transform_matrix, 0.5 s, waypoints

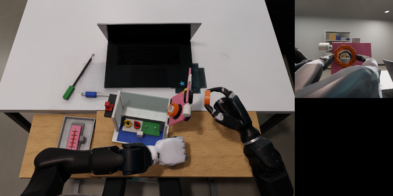R 449 -154 299, 6 94 34, 100 -7 1, 40, tips 10 89 164, 11 149 178, -5 101 117, -19 108 113, -38 117 110. L 356 -82 62, 25 2 -97, 7 -100 0, 33, tips 10 100 159, 11 158 162, 26 112 111, 34 109 111, 57 108 108. Camera 133 -19 880, 47 4 -88, 9 -100 0
right matrix: -0.033 0.997 0.065 0.449 -0.338 -0.072 0.938 -0.154 0.941 0.009 0.339 0.299; gripper: 0.040; thumb: 0.010 0.089 0.164; index: 0.011 0.149 0.178; middle: -0.005 0.101 0.117; ring: -0.019 0.108 0.113; little: -0.038 0.117 0.110
left matrix: 0.965 0.073 0.250 0.356 0.071 -0.997 0.017 -0.082 0.251 0.001 -0.968 0.062; gripper: 0.033; thumb: 0.010 0.100 0.159; index: 0.011 0.158 0.162; middle: 0.026 0.112 0.111; ring: 0.034 0.109 0.111; little: 0.057 0.108 0.108

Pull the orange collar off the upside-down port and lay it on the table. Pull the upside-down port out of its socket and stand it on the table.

right matrix: -0.025 0.997 0.066 0.449 -0.345 -0.071 0.936 -0.154 0.938 0.000 0.346 0.299; gripper: 0.000; thumb: 0.011 0.088 0.164
left matrix: 0.965 0.070 0.251 0.355 0.069 -0.998 0.012 -0.084 0.251 0.006 -0.968 0.062; gripper: 0.052; thumb: 0.010 0.098 0.159; index: 0.011 0.164 0.162
